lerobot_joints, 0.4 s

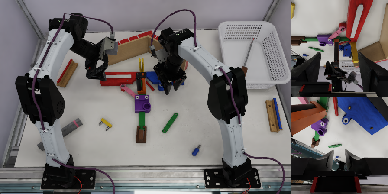R joints 28 123 113 -77 -12 -3, 330 -89 103, -5 21 -98, 52 -83 -21, 41. L joints -9 116 114 -81 39 80, 385 167 173, 0 -64 -77, 100 -1 0, 87. Camera -177 -14 929, 50 3 -87, 0 -100 -3
{"right_j1.pos": 27.9, "right_j2.pos": 123.3, "right_j3.pos": 112.9, "right_j4.pos": -76.8, "right_j5.pos": -12.4, "right_j6.pos": -3.4, "right_grip.pos": 46, "left_j1.pos": -8.6, "left_j2.pos": 116.2, "left_j3.pos": 113.7, "left_j4.pos": -81.3, "left_j5.pos": 39.1, "left_j6.pos": 79.7, "left_grip.pos": 98}

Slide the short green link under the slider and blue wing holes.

{"right_j1.pos": 30.3, "right_j2.pos": 116.0, "right_j3.pos": 101.3, "right_j4.pos": -72.5, "right_j5.pos": -7.4, "right_j6.pos": 22.1, "right_grip.pos": 45, "left_j1.pos": -8.6, "left_j2.pos": 116.2, "left_j3.pos": 113.7, "left_j4.pos": -81.3, "left_j5.pos": 39.1, "left_j6.pos": 79.7, "left_grip.pos": 99}
